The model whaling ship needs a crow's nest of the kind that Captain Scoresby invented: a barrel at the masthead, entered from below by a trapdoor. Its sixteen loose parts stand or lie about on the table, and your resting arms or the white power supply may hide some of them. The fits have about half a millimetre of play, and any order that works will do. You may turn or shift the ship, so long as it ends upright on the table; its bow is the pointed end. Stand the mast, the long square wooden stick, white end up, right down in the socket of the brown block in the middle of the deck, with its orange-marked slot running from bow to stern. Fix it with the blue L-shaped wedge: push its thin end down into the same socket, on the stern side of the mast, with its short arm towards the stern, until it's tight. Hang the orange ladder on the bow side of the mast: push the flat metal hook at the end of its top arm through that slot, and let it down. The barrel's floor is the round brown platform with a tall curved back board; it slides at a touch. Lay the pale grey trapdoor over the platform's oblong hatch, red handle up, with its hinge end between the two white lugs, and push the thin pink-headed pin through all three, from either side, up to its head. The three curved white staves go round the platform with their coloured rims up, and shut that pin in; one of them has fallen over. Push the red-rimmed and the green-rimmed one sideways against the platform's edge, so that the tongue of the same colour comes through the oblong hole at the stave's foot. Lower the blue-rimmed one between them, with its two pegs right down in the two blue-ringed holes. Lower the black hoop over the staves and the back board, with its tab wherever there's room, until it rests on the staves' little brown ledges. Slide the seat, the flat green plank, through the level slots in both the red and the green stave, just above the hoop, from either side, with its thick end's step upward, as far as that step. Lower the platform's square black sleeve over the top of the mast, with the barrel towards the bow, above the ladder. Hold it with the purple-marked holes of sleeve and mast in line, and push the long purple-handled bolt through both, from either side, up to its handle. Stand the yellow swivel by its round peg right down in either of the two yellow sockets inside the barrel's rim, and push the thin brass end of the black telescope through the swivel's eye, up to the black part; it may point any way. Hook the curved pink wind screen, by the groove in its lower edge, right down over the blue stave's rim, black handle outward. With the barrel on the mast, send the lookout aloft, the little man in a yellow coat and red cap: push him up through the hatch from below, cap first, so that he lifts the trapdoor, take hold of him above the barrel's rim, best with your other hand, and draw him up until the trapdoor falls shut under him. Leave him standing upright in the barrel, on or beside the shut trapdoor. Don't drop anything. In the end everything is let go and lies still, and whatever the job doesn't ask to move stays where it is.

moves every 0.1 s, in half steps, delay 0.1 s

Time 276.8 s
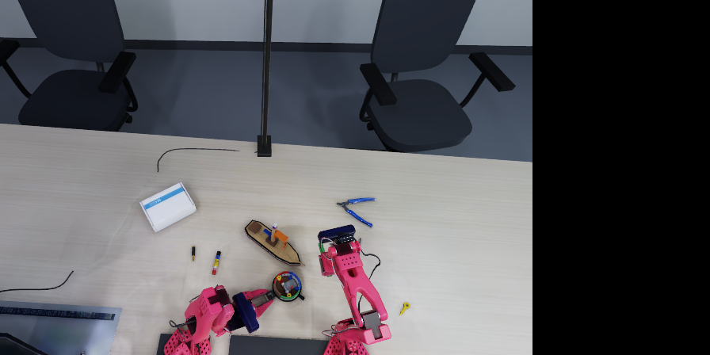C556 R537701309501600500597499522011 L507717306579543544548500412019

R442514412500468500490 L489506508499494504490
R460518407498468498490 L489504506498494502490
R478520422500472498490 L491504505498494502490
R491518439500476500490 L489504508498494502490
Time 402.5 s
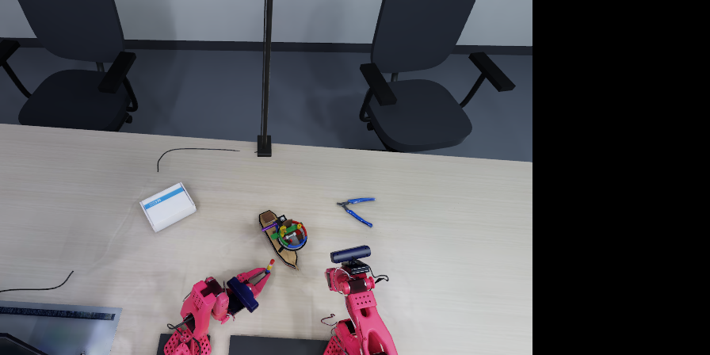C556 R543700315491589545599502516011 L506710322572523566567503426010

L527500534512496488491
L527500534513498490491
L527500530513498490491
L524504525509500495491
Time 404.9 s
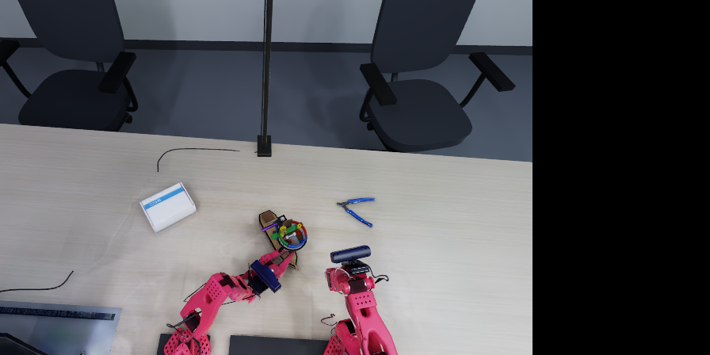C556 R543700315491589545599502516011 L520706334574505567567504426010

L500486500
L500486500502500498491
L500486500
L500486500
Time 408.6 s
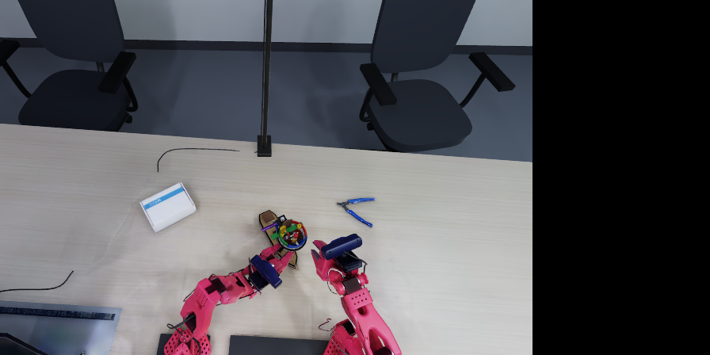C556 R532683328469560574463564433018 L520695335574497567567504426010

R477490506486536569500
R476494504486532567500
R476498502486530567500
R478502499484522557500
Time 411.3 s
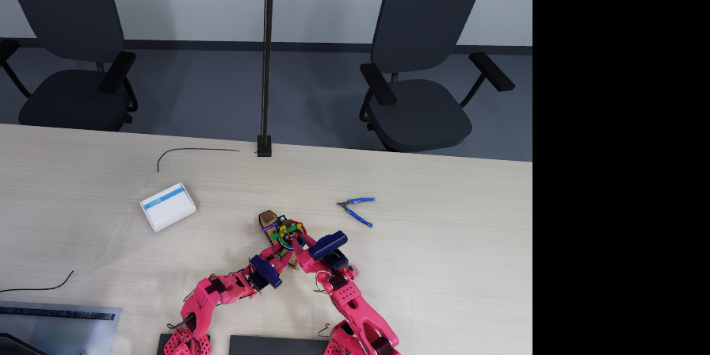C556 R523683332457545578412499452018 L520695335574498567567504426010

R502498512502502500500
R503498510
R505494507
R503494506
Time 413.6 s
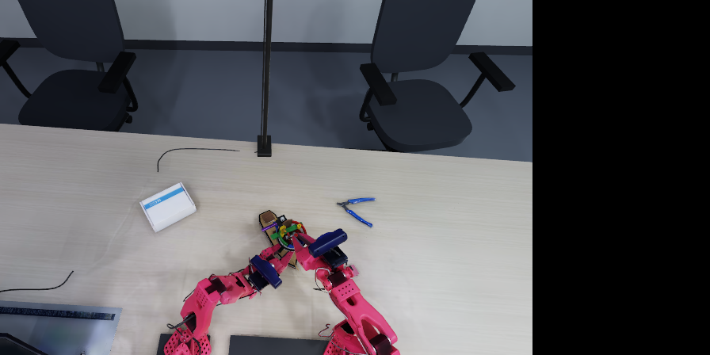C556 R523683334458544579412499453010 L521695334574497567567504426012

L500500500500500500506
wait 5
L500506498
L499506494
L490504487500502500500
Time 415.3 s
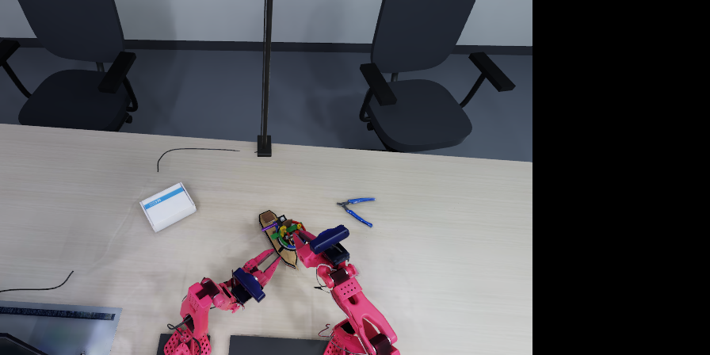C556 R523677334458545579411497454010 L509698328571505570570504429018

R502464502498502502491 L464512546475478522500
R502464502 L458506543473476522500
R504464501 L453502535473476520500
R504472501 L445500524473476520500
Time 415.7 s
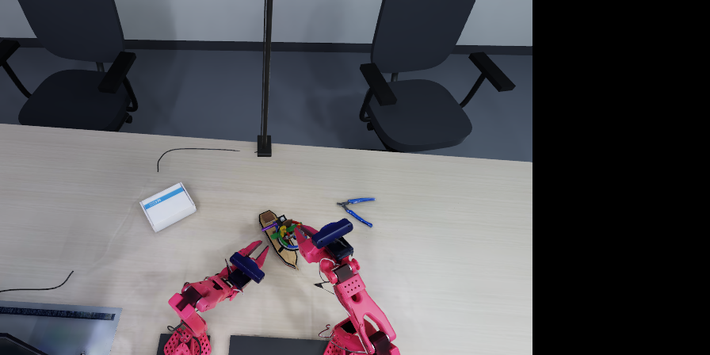C556 R523670334459545579411497455010 L499702336555534577580505441018

R502482502 L440498517472476518500
R502492502 L438498507470476517500
R502496500 L435496500470476517500
L433492486470476515500
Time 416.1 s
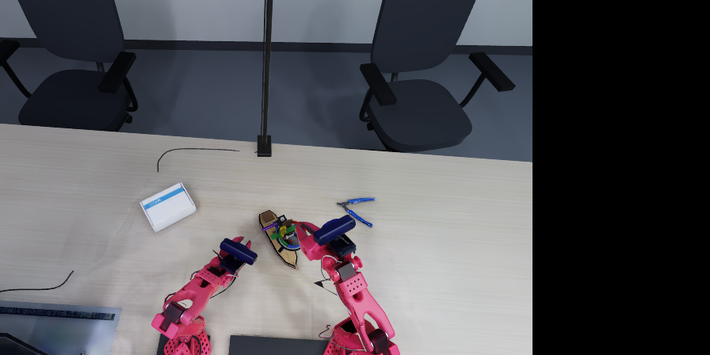C556 R523668334459545579411497455010 L486702338534558574589505455018

L432490476470476513500
L434490465469476511500
L437490457467476511500
L442488448469478509500
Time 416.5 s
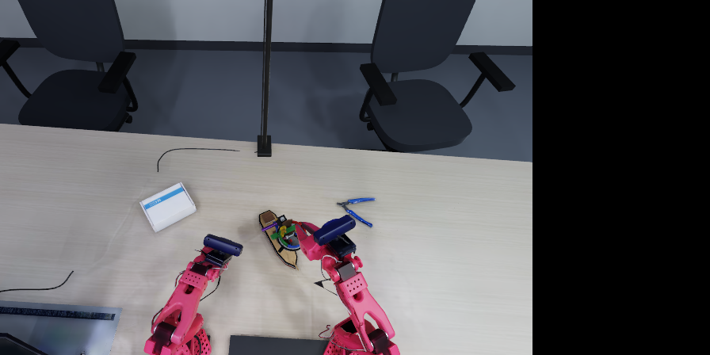C556 R524668334459545579411497455009 L472701330516578560595504470018

L447488443471478506500
L465492457480484503500
L479494471488490502500
L490496485494494501500
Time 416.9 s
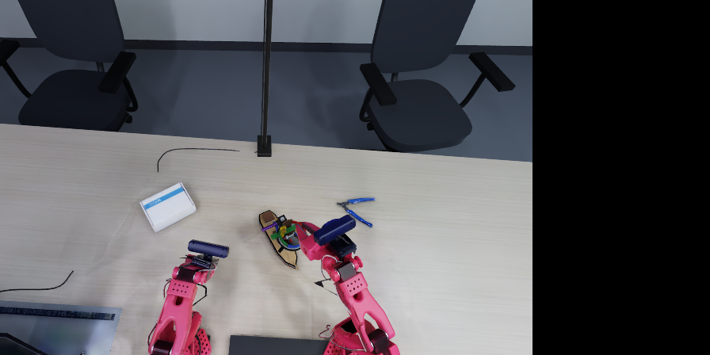C556 R524668334459545579411497455009 L464700320506588547598504480018

L496496499
hold
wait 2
R500504500500500502491
R500506500502500502491
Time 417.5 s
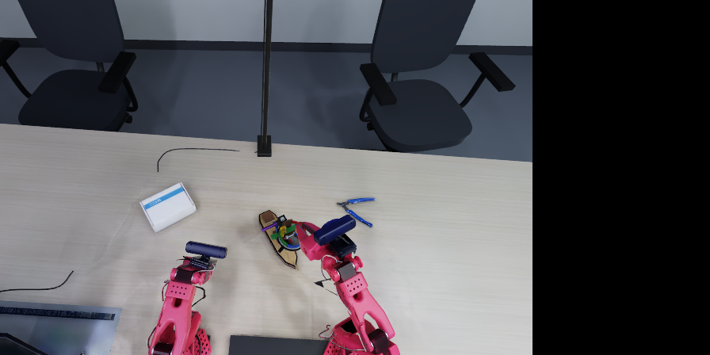C556 R524668334459545579410496456009 L463699320505588547598504481018

R502520502
R501528504500502502491
R500520500
R500514500
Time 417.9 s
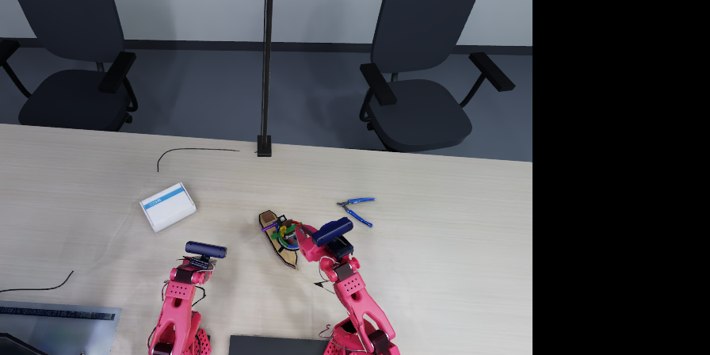C556 R524673334460547578410495457009 L463699320505588547598504481018

R500514500
R500514500
R500508502
R500508502
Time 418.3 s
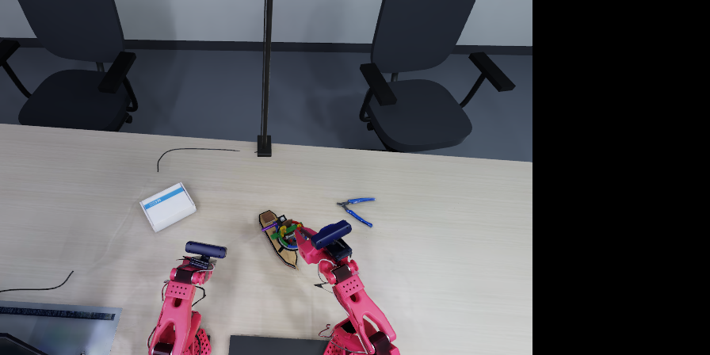C556 R524676334460547579410495457009 L463699320505588547598504481018

R500510500
R500508500
R498506500
hold
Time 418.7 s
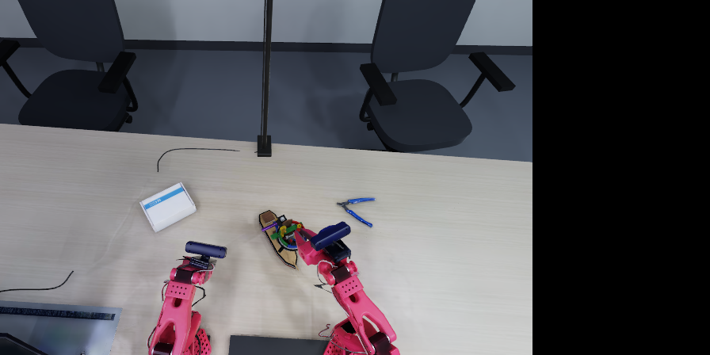C556 R524677334460547579410495457009 L463699320505588547598504481018

hold
hold
hold
hold
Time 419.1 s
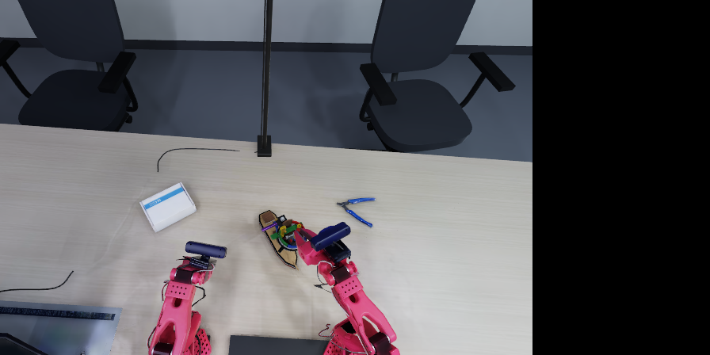C556 R524677334459546579410495457009 L463699320505588547598504481018

hold
R500500500500500500514
R500502500500500500509
R500502500500500500506
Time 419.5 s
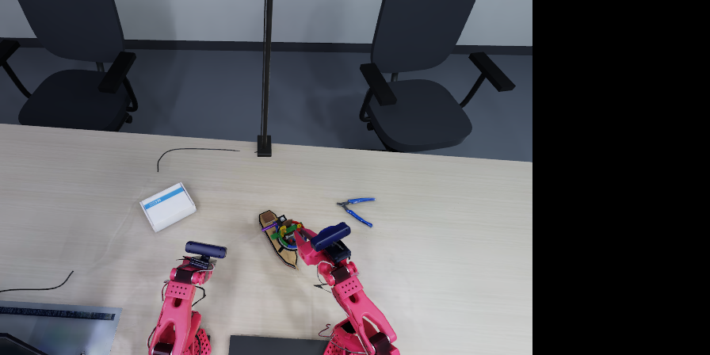C556 R524678334459546579410495457018 L463699320505588547598504481018

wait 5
R498496498
R495490495500498500500
R502490486
R509490476496498499500
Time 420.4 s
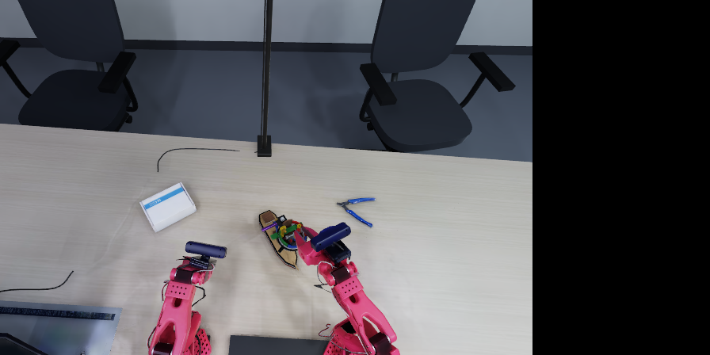C556 R525676333459545579410495457018 L463699320505588547598504481018

R519498481495502493500
R527504488496504488500
R549536505492510473500
R570568520486514460500
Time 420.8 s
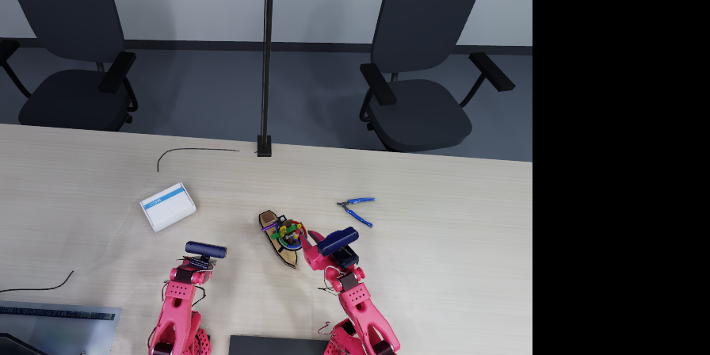C556 R530677331466550580408502460018 L463699320505588547598504481018

R585582514479516457500
R592584507475516457500
R594586490472514460500
R595588476466512463500
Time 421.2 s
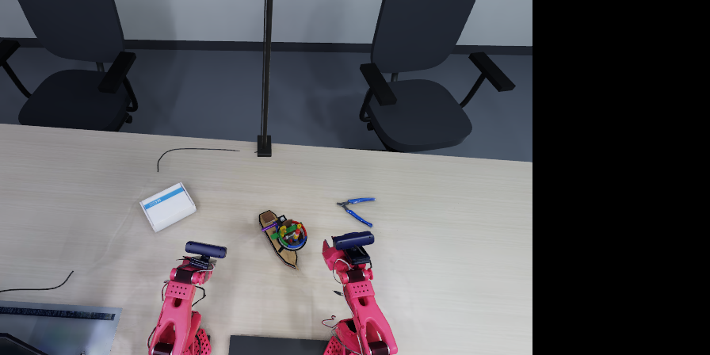C556 R550694333494568573408525469018 L463699320505588547598504481018

R578574468468510472500
R561560463473506480500
R540542472482504487500
R525528478485502492500
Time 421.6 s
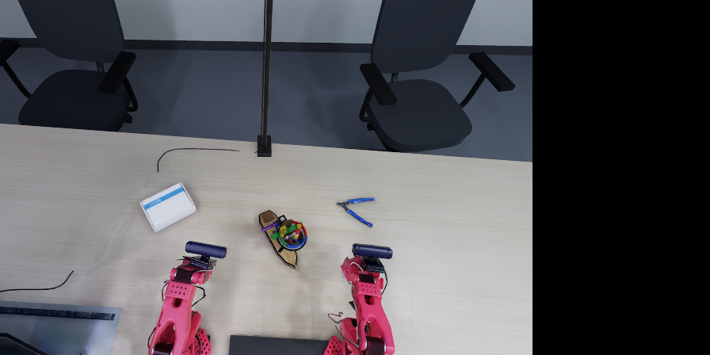C556 R563707327510580559411534469018 L463699320505588547598504481018

R510514488491500495500
R503506495
hold
R500504498
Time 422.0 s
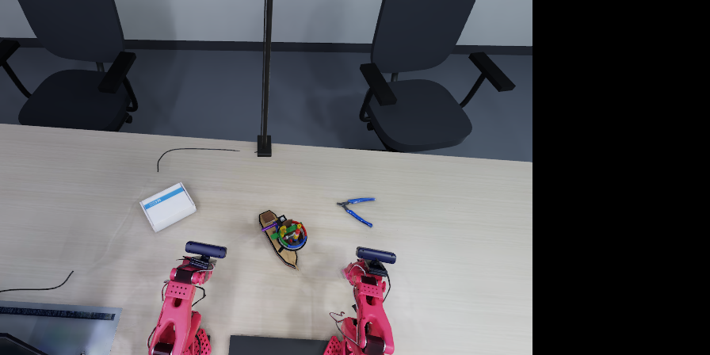C556 R565708326512581557412535468018 L463699320505588547598504481018

R500504498
hold
hold
hold
hold
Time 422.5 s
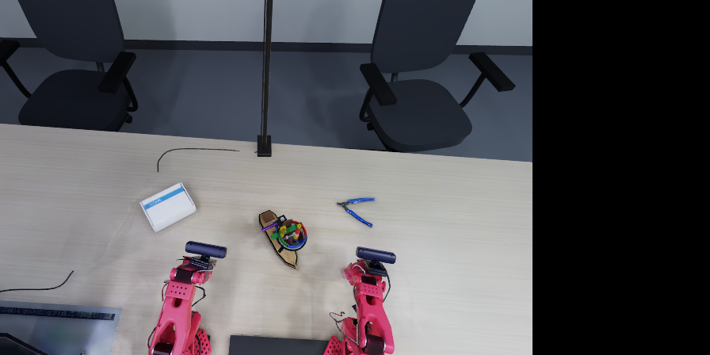C556 R565708325512582556412535468018 L463699320505588547598504481018

R498500500490500501500
R496500499481500505500
R496498499465500507500
R493502497451500511500
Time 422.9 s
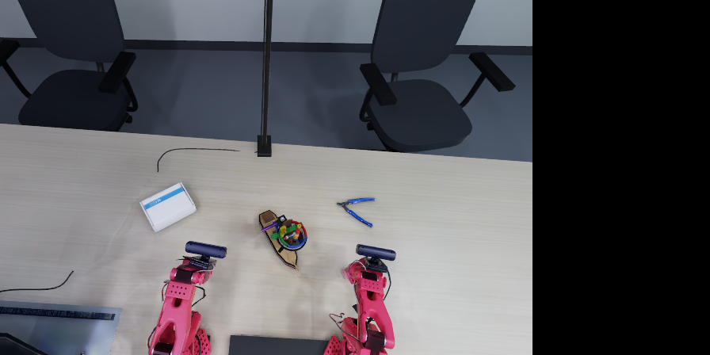C556 R565710324509590542411526463018 L463699320505588547598504481018

R494500499453500509500
R494500499457500508500
R494498499465500507500
R494498499470500504500
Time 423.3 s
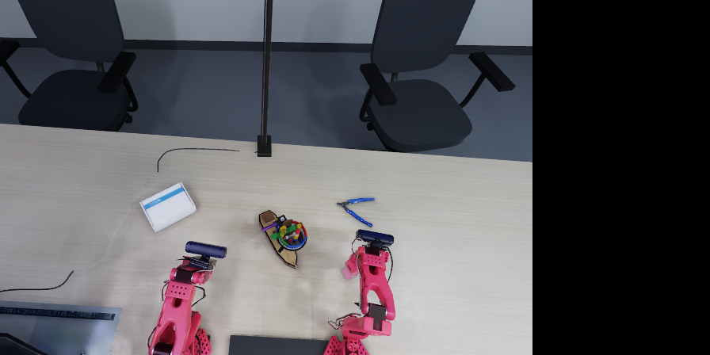C556 R564711323503600509410507457018 L463699320505588547598504481018

R494504503482500503500
R495510505492500501500
R496516501
R500520498500502500500
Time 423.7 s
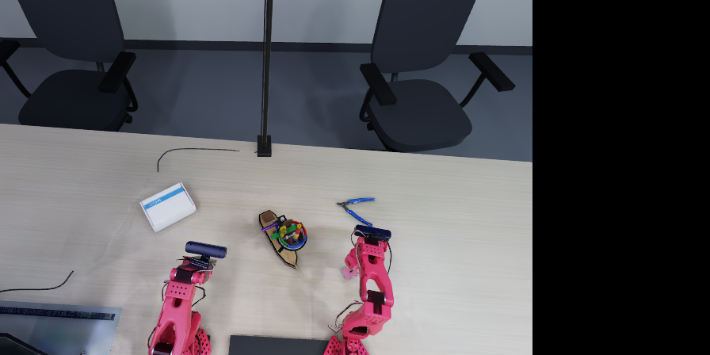C556 R564713323501600500410501457018 L463699320505588547598504481018

R498518498
R497516496
R500506502
R503502506500500500500
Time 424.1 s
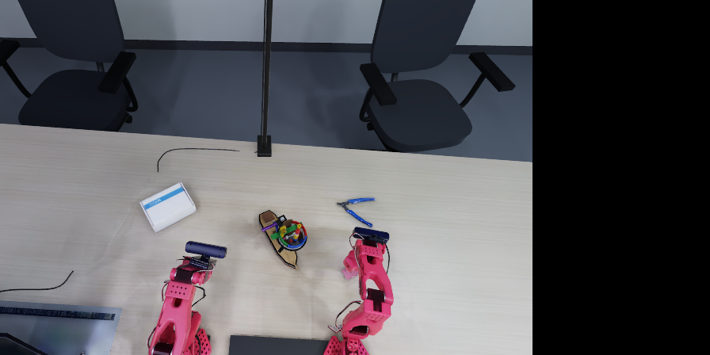C556 R564716323501600499410501457018 L463699320505588547598504481018

R505500505
R505498503500500500500
R502498502
hold
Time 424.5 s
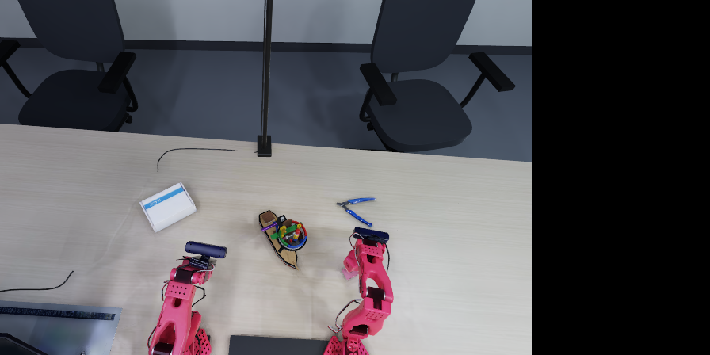C556 R564716323501600499410500457018 L463699320505588547598504481018

hold
hold
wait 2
R500498502500500500482
R500498502500500500482
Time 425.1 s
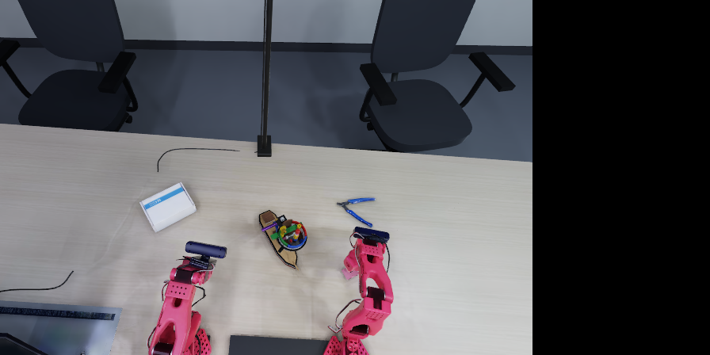C556 R565716324501600500410501457008 L463699320505588547598504481018

R500500498500500500493
hold
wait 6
R500490502
R501478504504500499496
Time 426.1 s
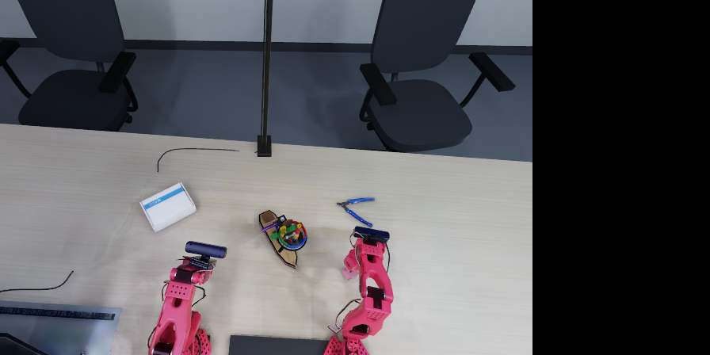C556 R564716323501600498410500457005 L463699320505588547598504481018

R496466503508500499496
R492458501510500499496
R483454492518500497496
R475452483526500496496
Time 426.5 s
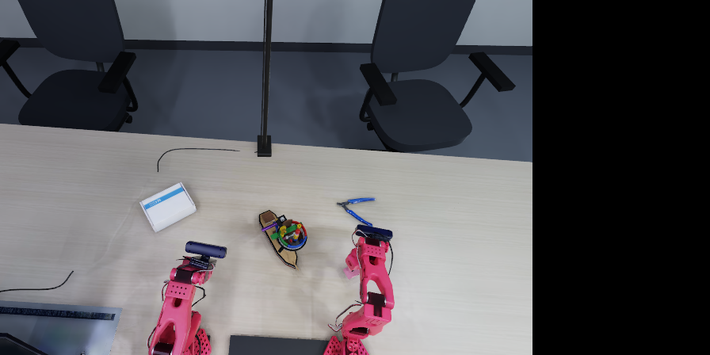C556 R564707323502600508410506458005 L463699320505588547598504481018

R470460472528498498496
R469464470532498499496
R470472474537500503496
R471478480541500504496
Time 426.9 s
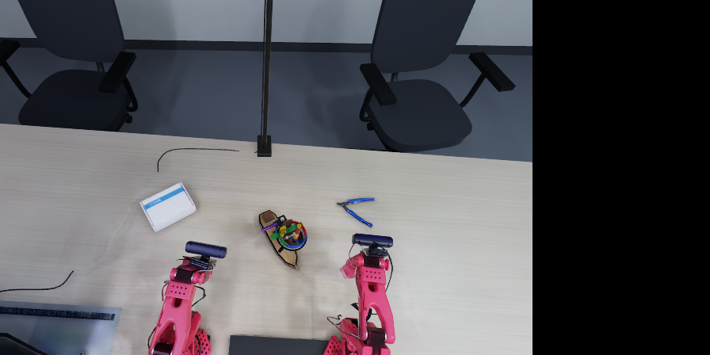C556 R558698318503595532410516460005 L463699320505588547598504481018

R468482501550496507496
R466480519558496512496
R459470534565494519496
R452460544571492526496
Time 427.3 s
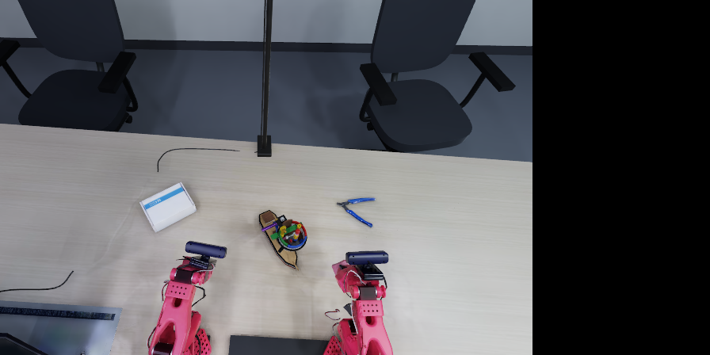C556 R551693321495573568409525467005 L463699320505588547598504481018

R447448538574488533496
R444440529574484537496
R443432513571480542496
R445430498568476547496
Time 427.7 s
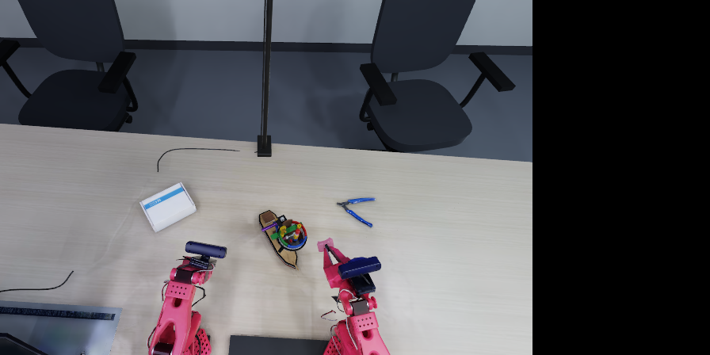C556 R539678327472515595406515470005 L463699320505588547598504481018

R453440485557476546496
R460452478545474544496
R466480487525478531496
R469510495505482518496
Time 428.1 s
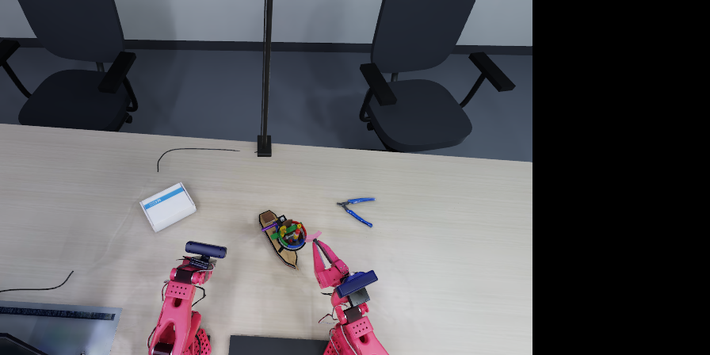C556 R532669324460478589409501459005 L463699320505588547598504481018

R476530504489488506496
R483532511482494499496
R487530510483496496496
R491520505487496496496
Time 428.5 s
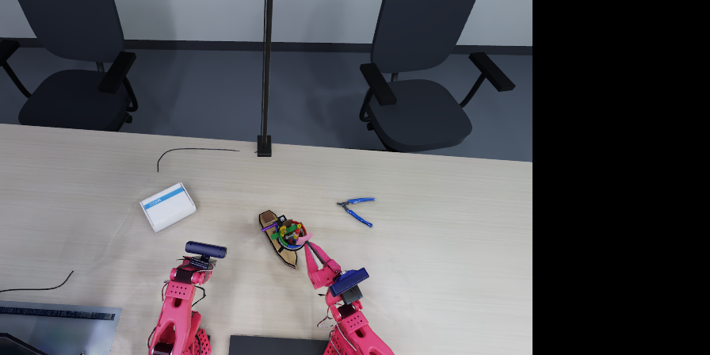C556 R529677326456490589411497455005 L463699320505588547598504481018

R492506501
R494496499
R496496499
R495496497
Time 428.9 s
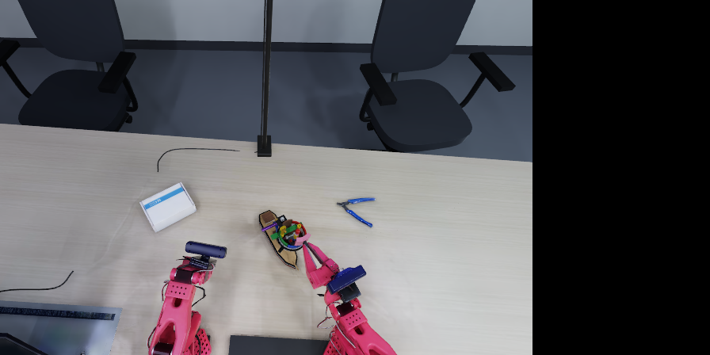C556 R529678327456493589411497455005 L463699320505588547598504481018

R495496497
R496496499
hold
R498496498
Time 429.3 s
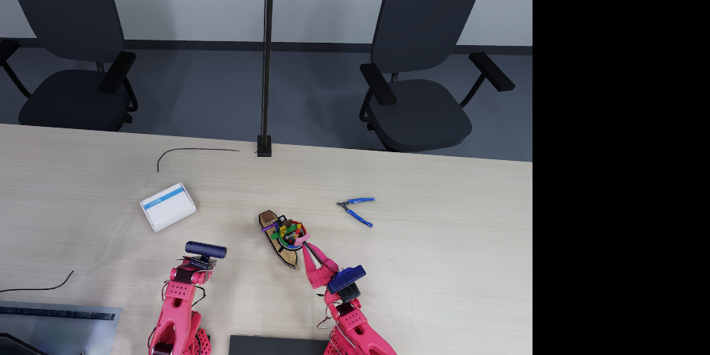C556 R528678327455492589411496455005 L463699320505588547598504481018

hold
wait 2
R500504500
R500508500502500498496
R500508498
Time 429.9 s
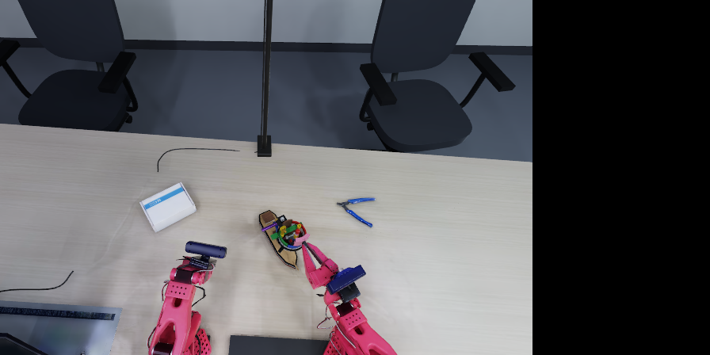C556 R528678327455491589411496454005 L463699320505588547598504481018

R500508498
R498508498502500500496
R500506498
R500508500
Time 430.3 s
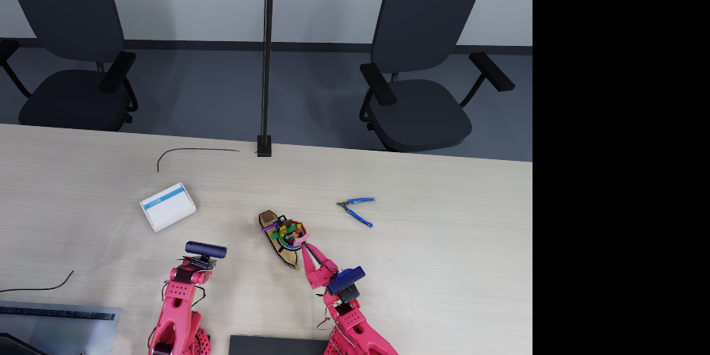C556 R528679326454490588411496454005 L463699320505588547598504481018

R500504500
hold
hold
R500504500
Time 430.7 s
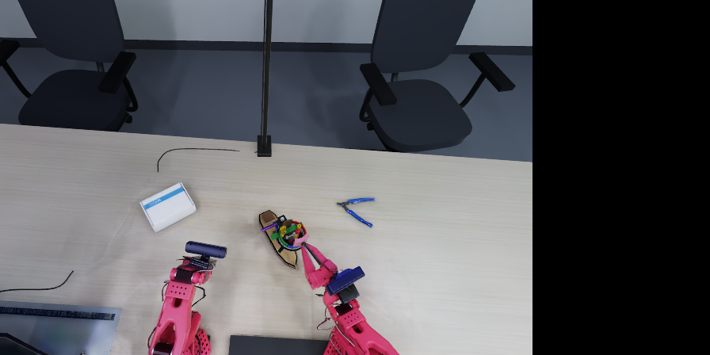C556 R528679326454490588411496454005 L463699320505588547598504481018

R502504500
hold
R502504502
R504504501500502498496
R504504501499502496496
